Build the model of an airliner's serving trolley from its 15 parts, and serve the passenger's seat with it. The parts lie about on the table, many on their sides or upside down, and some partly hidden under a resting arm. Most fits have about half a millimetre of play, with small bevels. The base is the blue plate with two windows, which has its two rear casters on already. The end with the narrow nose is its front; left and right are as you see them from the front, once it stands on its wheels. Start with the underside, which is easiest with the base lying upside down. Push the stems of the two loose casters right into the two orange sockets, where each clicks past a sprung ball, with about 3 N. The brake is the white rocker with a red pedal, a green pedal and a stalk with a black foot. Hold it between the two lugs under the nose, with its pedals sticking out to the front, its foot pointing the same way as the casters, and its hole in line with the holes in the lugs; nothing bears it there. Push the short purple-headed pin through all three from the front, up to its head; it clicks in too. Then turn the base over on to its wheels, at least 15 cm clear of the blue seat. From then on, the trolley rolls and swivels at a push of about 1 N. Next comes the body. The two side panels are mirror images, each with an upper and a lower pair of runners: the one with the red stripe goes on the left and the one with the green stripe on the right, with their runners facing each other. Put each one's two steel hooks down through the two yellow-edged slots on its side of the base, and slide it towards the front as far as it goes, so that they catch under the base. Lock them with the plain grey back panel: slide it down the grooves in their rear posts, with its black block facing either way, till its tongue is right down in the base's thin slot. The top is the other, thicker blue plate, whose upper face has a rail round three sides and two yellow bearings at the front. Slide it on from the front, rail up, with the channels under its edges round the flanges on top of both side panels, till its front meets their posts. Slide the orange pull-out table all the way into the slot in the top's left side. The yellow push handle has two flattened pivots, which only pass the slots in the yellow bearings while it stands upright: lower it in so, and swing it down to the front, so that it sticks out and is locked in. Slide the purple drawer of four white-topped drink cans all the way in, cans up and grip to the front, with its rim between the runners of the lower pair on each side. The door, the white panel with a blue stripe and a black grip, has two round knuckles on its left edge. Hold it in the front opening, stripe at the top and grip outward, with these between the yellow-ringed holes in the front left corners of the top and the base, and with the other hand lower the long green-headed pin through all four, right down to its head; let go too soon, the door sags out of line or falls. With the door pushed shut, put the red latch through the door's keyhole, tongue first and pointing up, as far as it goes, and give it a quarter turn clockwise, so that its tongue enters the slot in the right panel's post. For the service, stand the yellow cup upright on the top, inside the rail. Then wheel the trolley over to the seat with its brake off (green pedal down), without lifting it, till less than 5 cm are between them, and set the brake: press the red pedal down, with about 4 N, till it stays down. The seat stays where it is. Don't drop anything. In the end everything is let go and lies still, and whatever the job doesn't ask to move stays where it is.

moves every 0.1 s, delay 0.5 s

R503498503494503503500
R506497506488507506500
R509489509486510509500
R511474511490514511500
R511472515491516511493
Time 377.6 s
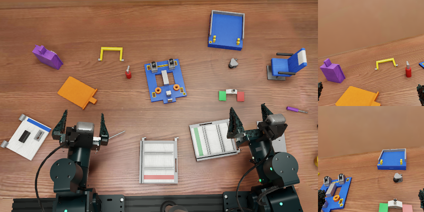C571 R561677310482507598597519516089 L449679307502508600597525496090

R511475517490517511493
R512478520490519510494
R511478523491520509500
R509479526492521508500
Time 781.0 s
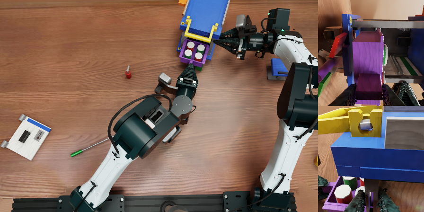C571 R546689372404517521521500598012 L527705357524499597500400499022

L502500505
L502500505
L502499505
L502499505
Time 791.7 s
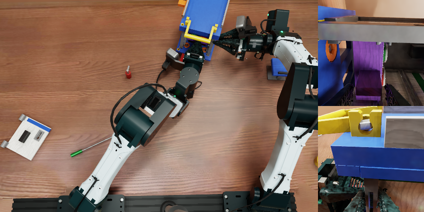C571 R545689371403516520520500598012 L534706378527501596500400501029

R502499502 L499482488500498498500
R501499502 L499481487
L499479488501498498500
L499479488501498498500
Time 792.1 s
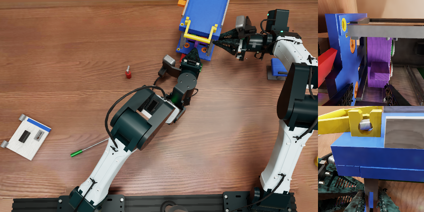C571 R545689371403516520521500598012 L531708371527508596504400507029

L499478489501498498500
L499476490502498497500
L500475493503498496500
L501476495504498496500
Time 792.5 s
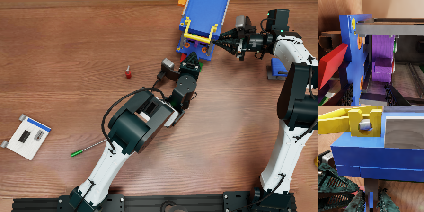C571 R545689371404517520521501598012 L530708368527512596506401511029

L502478497504498496500
L502478497504498497500
L502478497504498497500
L502478497504498497500
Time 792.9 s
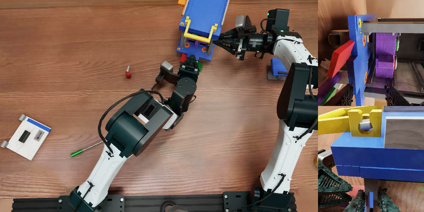C571 R545689371404517521521501598012 L529709365527515595507401514029

L502481498503498497500
L500487499502498498500
L499494500
hold
hold
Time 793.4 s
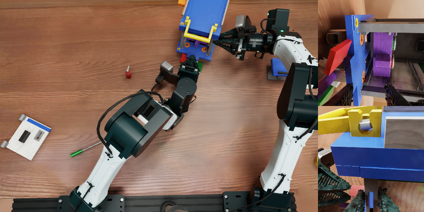C571 R545689371404517521521501598012 L529707365526514595506401513029

hold
hold
L497491489495501501500
L494481479490501503500
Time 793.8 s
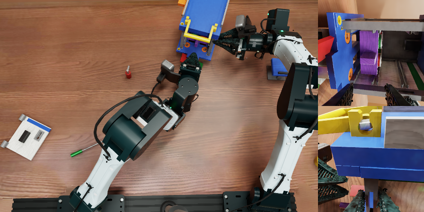C571 R545689371404517521521501598012 L529703364525511596504401511029

L495472479491501502500
L488468480493503501500
L478481479490505505500
L480495484490506506500
L478499489493510506500
